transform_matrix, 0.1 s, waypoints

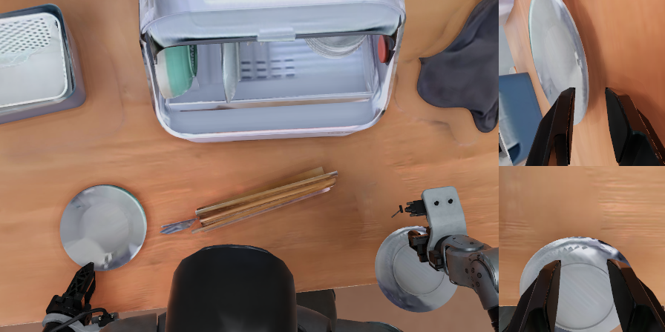R 150 -284 54, 26 4 -96, 14 -99 0, 36. L 75 261 19, 78 -18 -59, -58 13 -81, 23. Camera 106 -2 940, 17 0 -99, 3 -100 0
right matrix: 0.955 0.140 0.263 0.150 0.135 -0.990 0.037 -0.284 0.266 0.000 -0.964 0.054; gripper: 0.036
left matrix: -0.226 -0.577 0.785 0.075 -0.974 0.131 -0.184 0.261 0.003 -0.806 -0.592 0.019; gripper: 0.023

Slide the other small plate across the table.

right matrix: 0.955 0.138 0.265 0.150 0.133 -0.990 0.035 -0.284 0.267 0.001 -0.964 0.054
left matrix: -0.229 -0.572 0.788 0.078 -0.973 0.140 -0.181 0.260 -0.007 -0.808 -0.589 0.021; gripper: 0.024
